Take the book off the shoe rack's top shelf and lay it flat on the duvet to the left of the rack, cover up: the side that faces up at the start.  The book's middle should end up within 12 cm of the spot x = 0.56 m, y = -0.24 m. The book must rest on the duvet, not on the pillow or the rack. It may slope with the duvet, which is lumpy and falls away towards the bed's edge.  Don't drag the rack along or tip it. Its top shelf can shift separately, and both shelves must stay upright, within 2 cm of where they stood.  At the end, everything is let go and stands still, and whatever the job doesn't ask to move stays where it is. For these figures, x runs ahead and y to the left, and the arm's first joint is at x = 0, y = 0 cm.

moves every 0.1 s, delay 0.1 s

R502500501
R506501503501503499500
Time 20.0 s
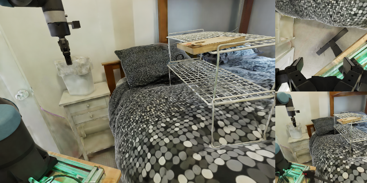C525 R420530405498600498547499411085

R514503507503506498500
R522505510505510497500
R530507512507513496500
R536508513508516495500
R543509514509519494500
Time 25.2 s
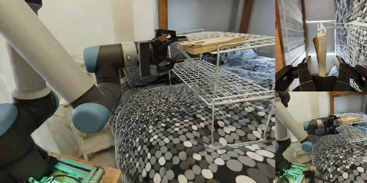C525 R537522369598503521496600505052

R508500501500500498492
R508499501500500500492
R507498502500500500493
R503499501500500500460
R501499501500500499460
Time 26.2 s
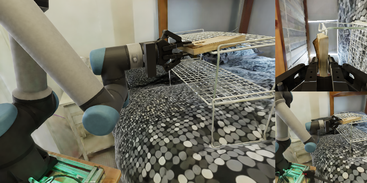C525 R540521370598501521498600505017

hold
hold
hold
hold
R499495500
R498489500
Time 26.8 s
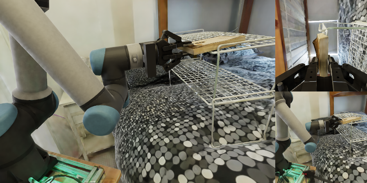C525 R540521370598501520498600505017

R497484499
R496483499
R496484499
R497489499
R498494499
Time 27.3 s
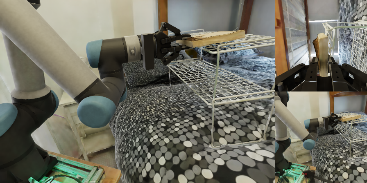C525 R539516370598501521497600505016

R499497499
R499497499
R499497499
R499498499
hold
hold
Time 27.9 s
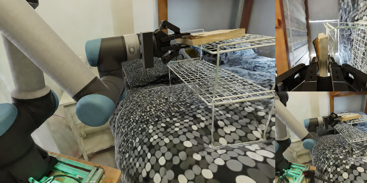C525 R539515370598501521498600505016

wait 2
R498498505
R490495518501499503490
R477492536502498506490
R462489551502497509490
R448489560501497511490
R434490563500497512490
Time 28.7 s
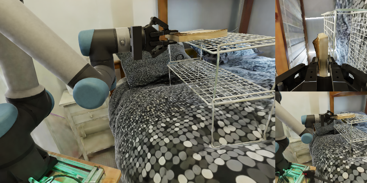C525 R529512383597509523490599507016

R422492559499497512490
R415495550497497512490
R413498537495497511490
R417501525494497509490
R428502514494497507490
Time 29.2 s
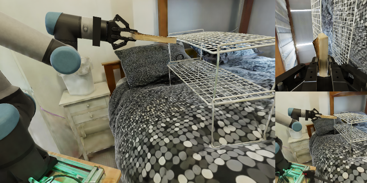C525 R493509405593527526471596502016

R445502507495497505490
R466502503497498503490
R485502502
R496501501
hold
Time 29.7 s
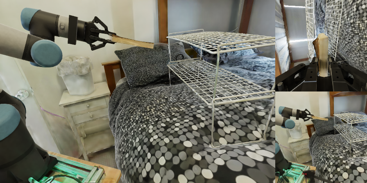C525 R474510408590534527466594495016

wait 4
R501502502
R505504506
R511507511500500498490
R517510517
R521516521501499497490
R524521525501498497490
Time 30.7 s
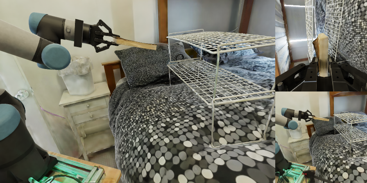C525 R478513412590533527467594495016

R526528528501498496490
R527534530501499496490
R526542530502499496490
R523549528502498495490
R520555526501498495490
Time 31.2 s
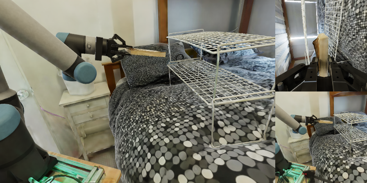C525 R490529425592527530473596497016

R515560523501498495490
R509564519501499496490
R503566514502498496490
R498566509501498496490
R494563504501498496490
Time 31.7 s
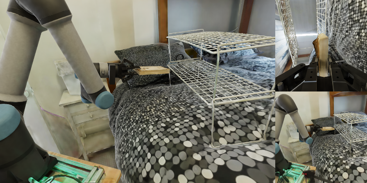C525 R495557433592520533480598499016

R490559501501499496490
R488554498501499496490
R486547495501499497490
R487538494
R489528495501500498490
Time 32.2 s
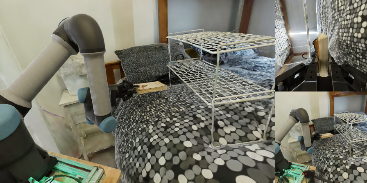C525 R490582432593514535485599500016

R494517497
R497508499
R499502500
hold
hold
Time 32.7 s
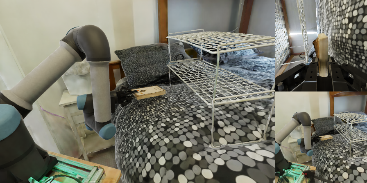C525 R488588431593512535487599501016

hold
R500507500
R500512501
R500516501500499499490
R500516501
R500517500
R501515500
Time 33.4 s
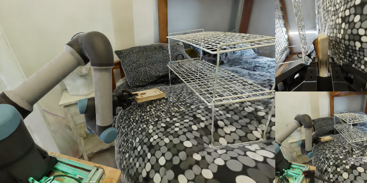C525 R488593432593511536488599501016

R501511499
R501508499
R502504500498500506518
R504501501495500513518
R506500501493500518533
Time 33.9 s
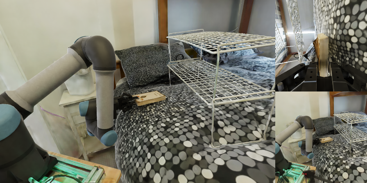C525 R488598432592516536483599499021

R507501501493500519525
R506503500493501519524
R505504500493501519512
R500505498494500516511
R497505497495500513500
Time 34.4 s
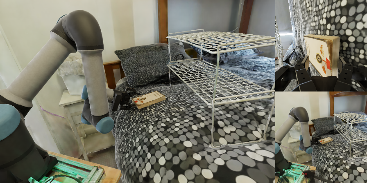C525 R490600432583547532455588488060

R495505496496500511500
R497503498497501508500
R497501498499500504500
R496500498
R495499497
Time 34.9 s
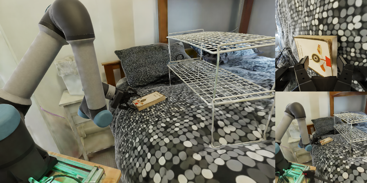C525 R488602432576559529443581484062

R496500497
R496501497
R496501498
R495501498
R496501498
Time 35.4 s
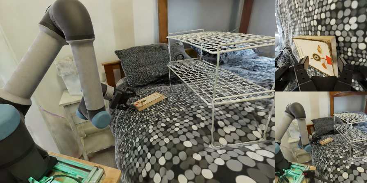C525 R486602431576559529444581484062

R496502498
R497502499
R496502499
R497501499
R496502498
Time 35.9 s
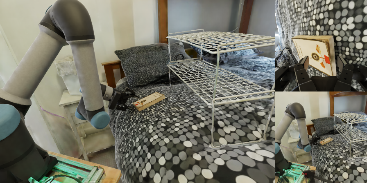C525 R485602430576559529444581484062

R497502498
R496502498
R497501499
R496501499
R496501499
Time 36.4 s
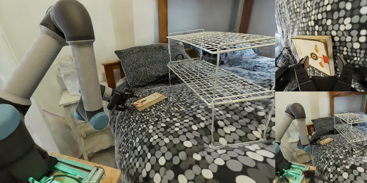C525 R484602430576559529444581484062

R497501498
R498501499
R499501499
hold
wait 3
R498495499500501500512
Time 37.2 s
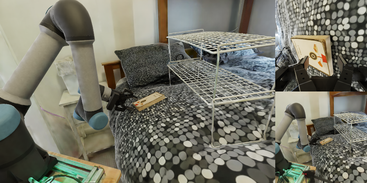C525 R483602429576559529444581484062

R496490498500501500512
R494485497500501500511
R494484497
R495486498
R496486499500500500511
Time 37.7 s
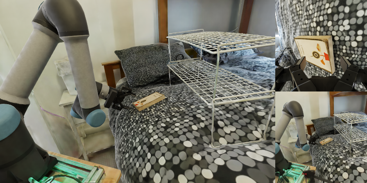C525 R481598428576559528443581484074

R496485500500500500511
R496482500500500500509
R495482499
R495482499
R495482499
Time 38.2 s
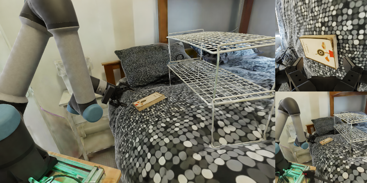C525 R479592427575559528443580484085

R496484500
R498490500
R499495501
R500498501
R500498501
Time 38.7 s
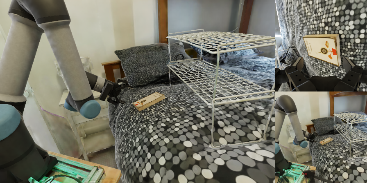C525 R478588427576559528443580484085

R500498501
R500498501
R500498500
hold
hold
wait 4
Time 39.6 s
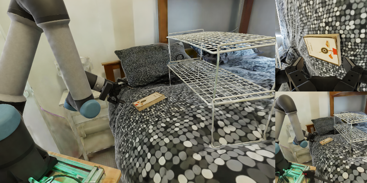C525 R478587427576559528443581484085

hold
hold
hold
hold
hold
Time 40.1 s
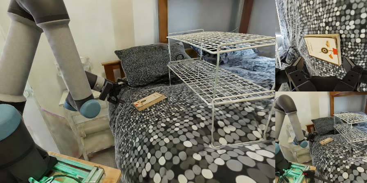C525 R478587427576559528443581484085

hold
hold
hold
hold
hold
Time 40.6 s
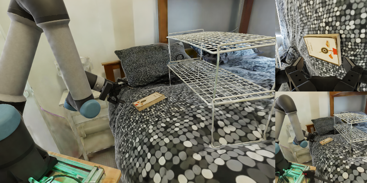C525 R478587427576559528443581484085

done
